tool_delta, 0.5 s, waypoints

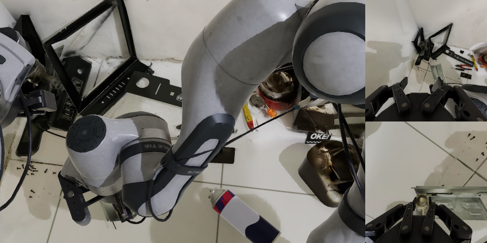R -143 920 328, 4 100 1, -43 1 90, 39. L -286 582 371, -12 89 44, 98 3 22, 89. Camera 976, 0 85 52, 100 0 0

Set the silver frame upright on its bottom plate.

R493495492499551500461
